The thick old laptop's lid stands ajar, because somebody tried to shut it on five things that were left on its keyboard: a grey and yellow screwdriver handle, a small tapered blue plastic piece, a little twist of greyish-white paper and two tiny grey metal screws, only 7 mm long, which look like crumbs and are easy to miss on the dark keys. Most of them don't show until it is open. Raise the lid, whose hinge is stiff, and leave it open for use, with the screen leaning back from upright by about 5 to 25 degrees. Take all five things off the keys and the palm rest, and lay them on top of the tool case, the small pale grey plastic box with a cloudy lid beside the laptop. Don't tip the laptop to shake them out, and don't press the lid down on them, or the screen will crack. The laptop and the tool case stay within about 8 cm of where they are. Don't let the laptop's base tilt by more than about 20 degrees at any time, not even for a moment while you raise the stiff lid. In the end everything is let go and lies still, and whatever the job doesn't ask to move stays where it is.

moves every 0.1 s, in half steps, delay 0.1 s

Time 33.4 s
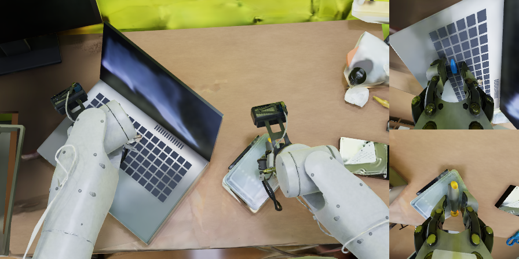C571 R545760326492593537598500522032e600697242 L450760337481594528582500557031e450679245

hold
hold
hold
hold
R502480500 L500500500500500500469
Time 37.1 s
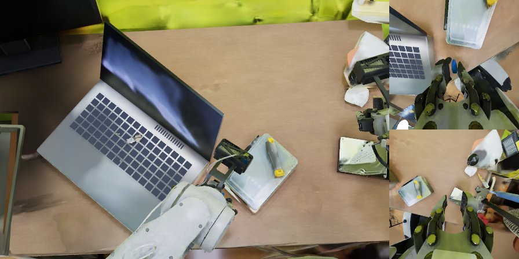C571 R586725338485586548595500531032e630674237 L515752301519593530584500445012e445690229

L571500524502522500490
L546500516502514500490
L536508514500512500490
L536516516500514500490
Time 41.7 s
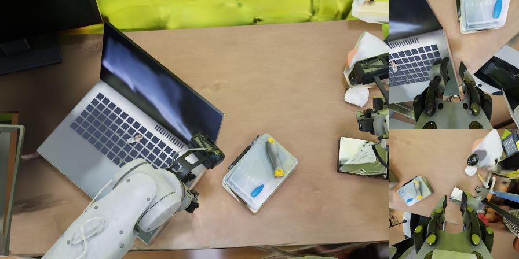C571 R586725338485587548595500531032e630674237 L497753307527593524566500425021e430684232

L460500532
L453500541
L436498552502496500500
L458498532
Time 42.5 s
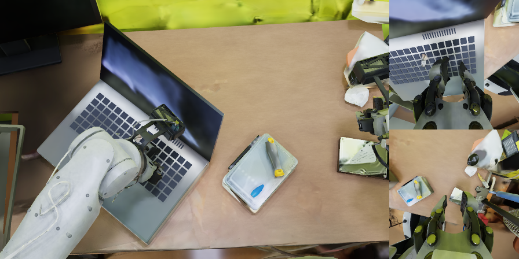C571 R586725338485587548595500531032e630674237 L479753322527593525567500426021e428678237

L466498535500496500500
L459500542
L445498552
L464498534
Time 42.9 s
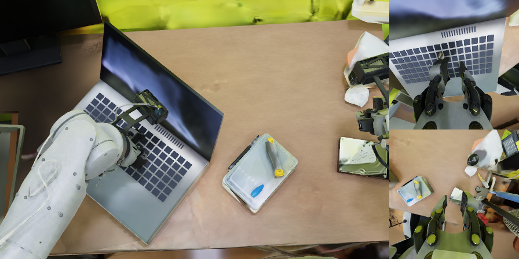C571 R586725338485587548595500531032e630674237 L471753329527593525568500427021e429675242

L471498530500496500500e517492517
L473500530e521490518
L469500529
L476500524
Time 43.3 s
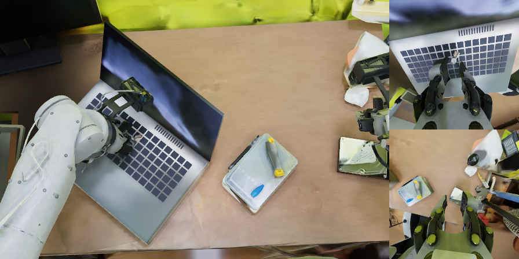C571 R586725338485587548595500531032e630674237 L465753336527593525569500427021e432672246

L479500519
L483500515
L488506510500498502500
L490508509
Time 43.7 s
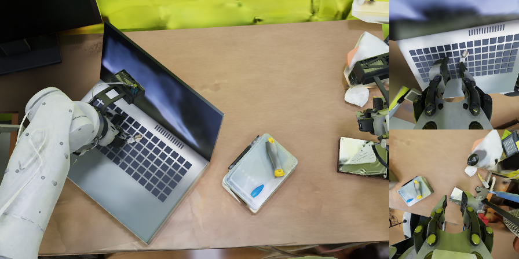C571 R586725338485587548595500531032e630674237 L461754339526593525569500428021e435669249

L493510507
L490510509
L491510507
L493506503
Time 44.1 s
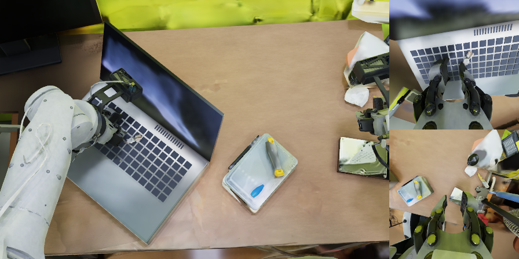C571 R586725338485587548595500531032e630674237 L460756341526593525570500428021e438667252

L496502501
hold
hold
hold
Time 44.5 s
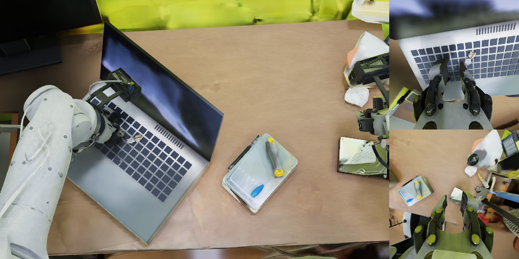C571 R586725338485587548595500531032e630674237 L459756341526593525570500428021e440667252

hold
L500506498
L500512498
L500516498
L500510498
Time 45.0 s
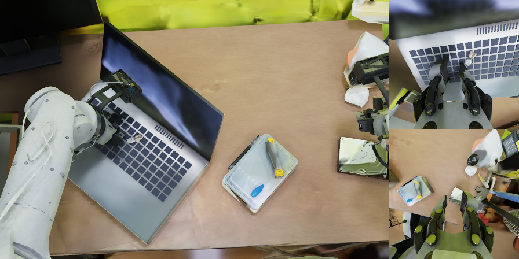C571 R586725338485587548595500531032e630674237 L459757341526593525570500428021e441667253

L500508498500498500500
L498512498
L498512498
L498504498
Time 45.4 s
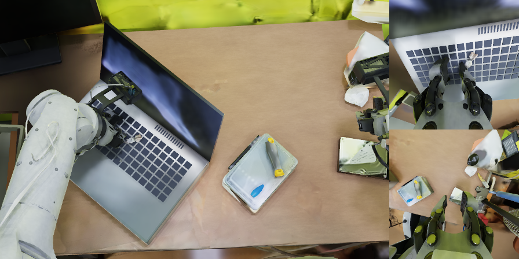C571 R586725338485587548595500531032e630674237 L459759341526593526570500429021e443666253

hold
hold
L498504498
L498502500
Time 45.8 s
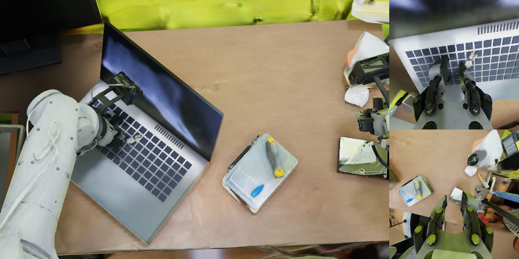C571 R586725338485587548595500531032e630674237 L460759341526593526570500429020e443666254

hold
hold
hold
hold
L500502500500500500479
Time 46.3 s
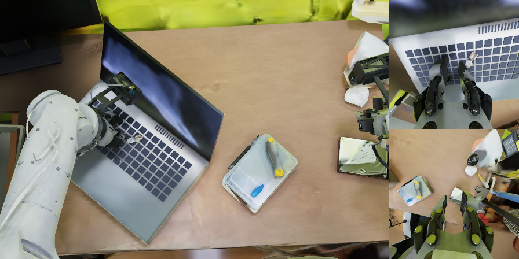C571 R586725338485587548595500531032e630674237 L459760341526593526570500429020e443666254

L500502500500500500480
L502500498500500500490
L502500500500500500495
L505480495500500500495
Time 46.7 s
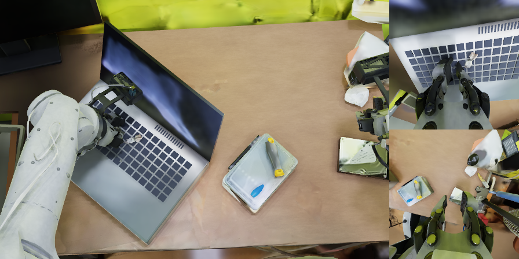C571 R586725338485587548595500531032e630674237 L460760341526593526570500429005e442667253

L508456491500500500495
L531460475
L547478459502502498495
L558488447
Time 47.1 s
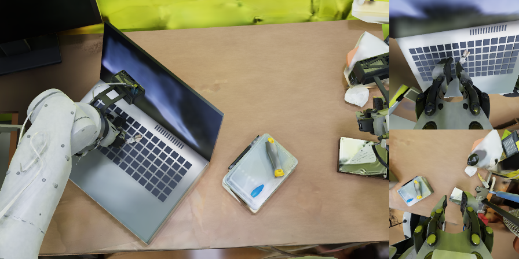C571 R586725338485587548595500531032e630674237 L463753337525593526571501429005e434671247

L554492446500504498495
L553496448
L556500446500504500495
L537502464
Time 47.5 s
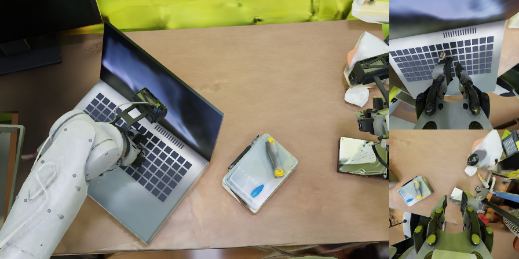C571 R586725338485587548595500531032e630674237 L474752327526593526569501428005e429677239

L535502463
L540500456
L556502446500504498495
L537502464
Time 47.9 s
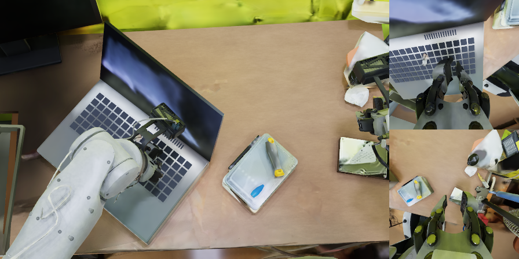C571 R586725338485587548595500531032e630674237 L483752319526593526568501427005e429681235

L534502465e511520482
L545500461500502502495e516522478
L565500450
L542498467
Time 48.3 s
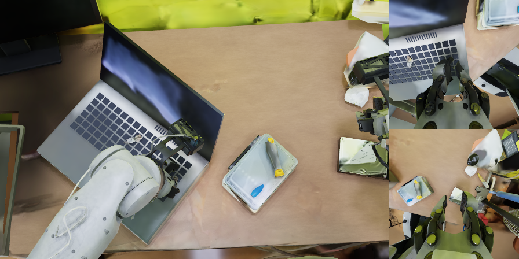C571 R586725338485587548595500531032e630674237 L491752312527593526567501426005e431685231

L543500471498504498495
L553500472
L571500463
L547500473
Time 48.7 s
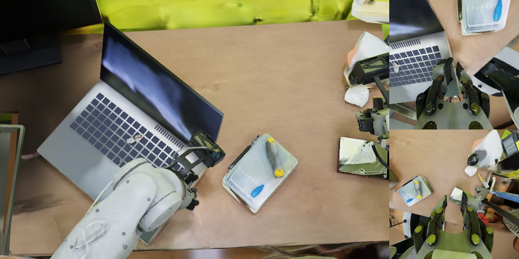C571 R586725338485587548595500531032e630674237 L500752307528593525566500425005e433687230

L549502488500504500495
L559502498
L578500497
L549500498
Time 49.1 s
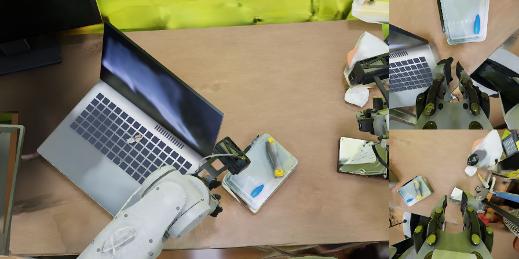C571 R586725338485587548595500531032e630674237 L513753304528593524565500424005e441688231

L542502515500502500495
L549504535
L564500539502504498495
L540500525
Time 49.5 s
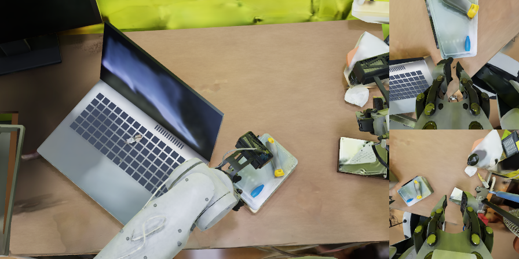C571 R586725338485587548595500531032e630674237 L522754307528593524565500424005e449687235

L531508521
L530514525
L534510524
L525508520
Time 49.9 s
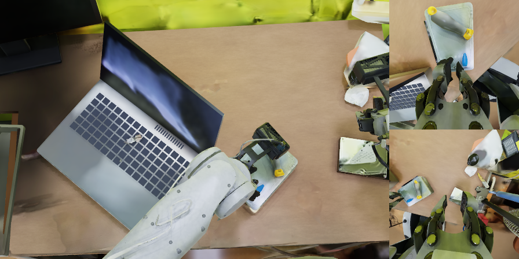C571 R586725338485587548595500531032e630674237 L531755312529592524563500423005e459683240

L522506516
L514504511
L507506505
L504512503
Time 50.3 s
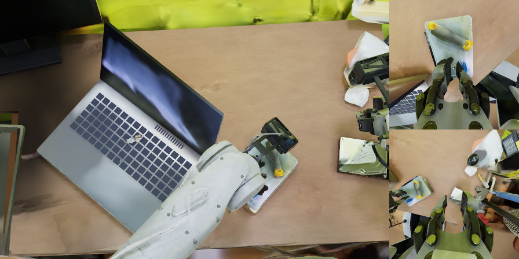C571 R586725338485587548595500531032e630674237 L535757315529592524564500423005e465680243

L504514503
L504512503500502500495e506488511
L502512502e504488511
L497510504
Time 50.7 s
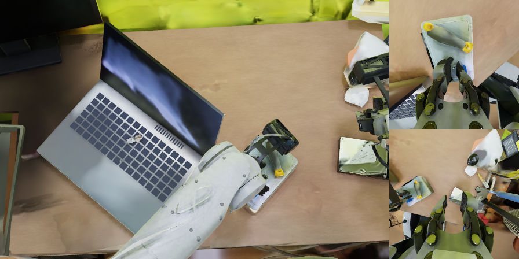C571 R586725338485587548595500531032e630674237 L536760315530592524563500422005e467679243

L500506502
hold
hold
hold
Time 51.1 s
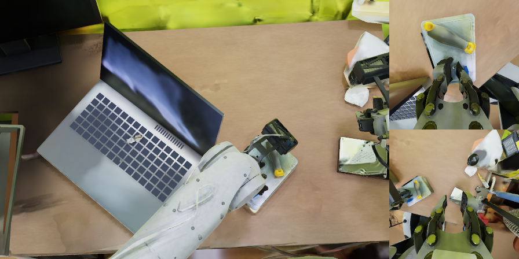C571 R586725338485587548595500531032e630674237 L535761316529593524563500422005e468678244

hold
L500498498500500500514
L500498500500500500513
L493478495500500500510
L486460489
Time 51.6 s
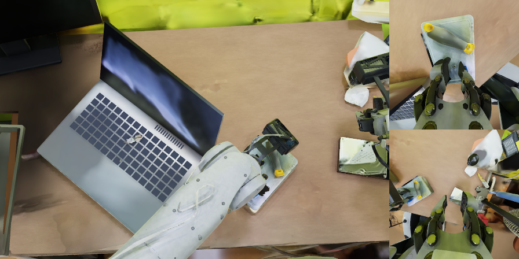C571 R586725338485587548595500531032e630674237 L535760316529593524563501422016e466679244

L469464479
L451476465500498500500
L440488457
L442490460
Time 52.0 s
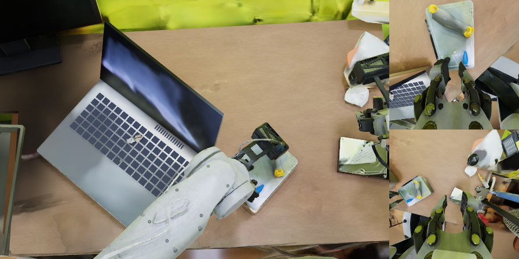C571 R586725338485587548595500531032e630674237 L529754312529593524563501422017e456682241

L440494461500498500500
L435496463498496500500
L459498477
L453498492
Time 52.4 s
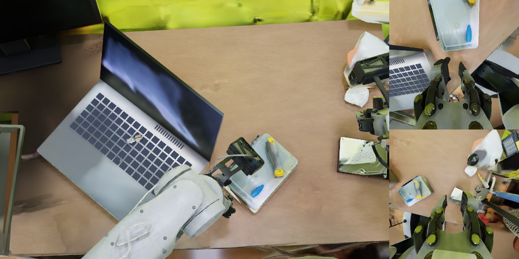C571 R586725338485587548595500531032e630674237 L516753303528593524564500423017e441686234

L440496496500496500500
L421498499
L452498498
L454498510
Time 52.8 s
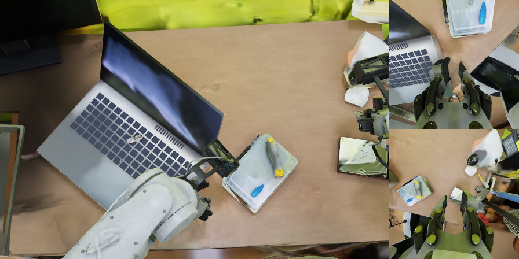C571 R586725338485587548595500531032e630674237 L505753302528593524566500424017e433686231

L444498517500498500500
L424498528
L452498518
L455498525502496500500
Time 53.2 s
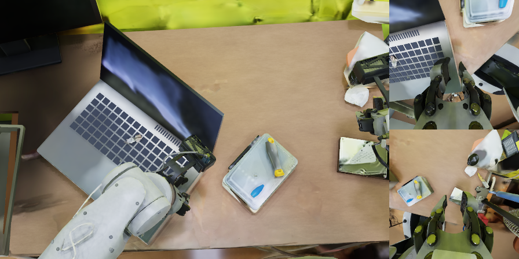C571 R586725338485587548595500531032e630674237 L494753305527593524566500425017e428684229

L448498532
L428498543500494500500
L453496529
L457496529
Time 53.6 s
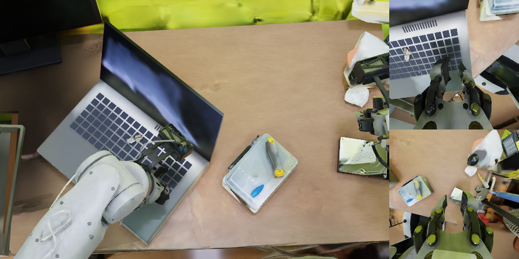C571 R586725338485587548595500531032e630674237 L484753311527593525568500426017e424682230

L450498534500498500500
L432498545
L454496531
L461498526502496502500
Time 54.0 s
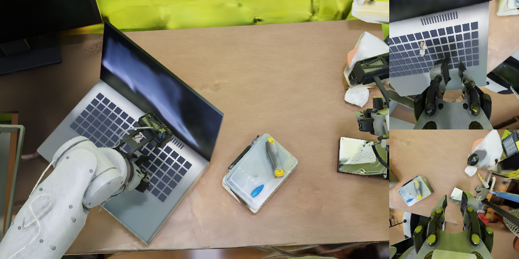C571 R586725338485587548595500531032e630674237 L474753317527593525568500427017e423680232

L465500525
L463500526
L470498523
L477498518
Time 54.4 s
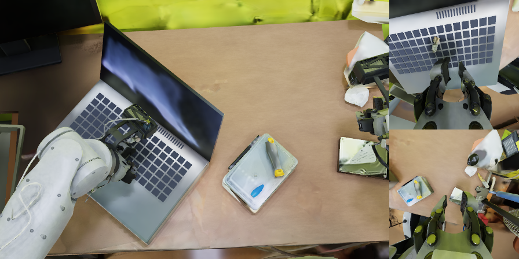C571 R586725338485587548595500531032e630674237 L467754321526593525569501428017e422678234

L484498513500498500500
L488502510
L492504509
L492506509
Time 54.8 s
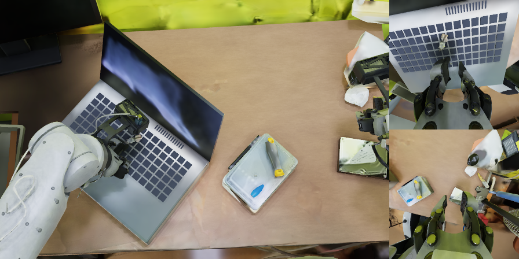C571 R586725338485587548595500531032e630674237 L463754323525593525570500428017e422677235

L490508509
L490508509
L495504505500498500500
hold
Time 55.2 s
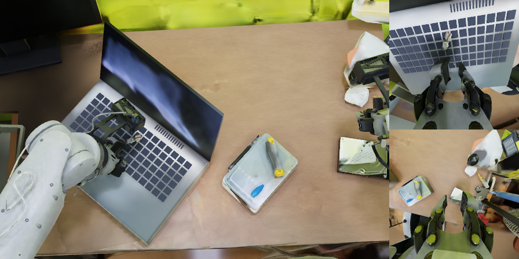C571 R586725338485587548595500531032e630674237 L462756325525593525570500429017e423677236

hold
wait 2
L500506502
L500512500
L500514500
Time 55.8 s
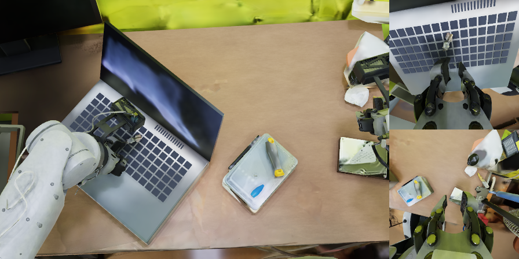C571 R586725338485587548595500531032e630674237 L462756325525593526571500429017e423677236

L500512498
L500512498
L500514498
L500512498
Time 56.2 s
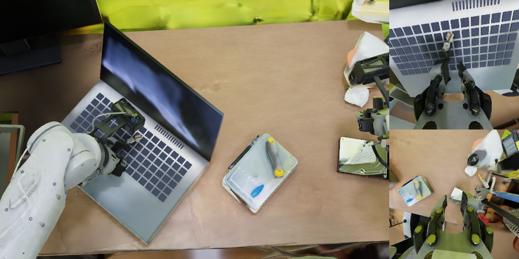C571 R586725338485587548595500531032e630674237 L461758326525593526571500429017e424677237

L500506498
hold
hold
hold
L500502498500502500482
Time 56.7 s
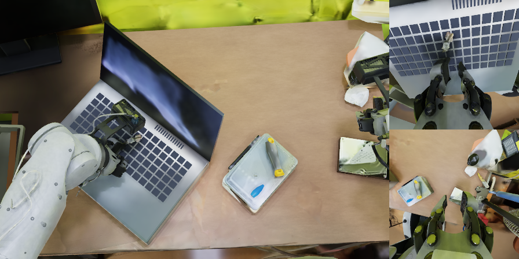C571 R586725338485587548595500531032e630674237 L461759325525593526571500429017e425677237

L500502498500502500482
L500502500500500500492
L500502500500500500495
L505480497500500500495
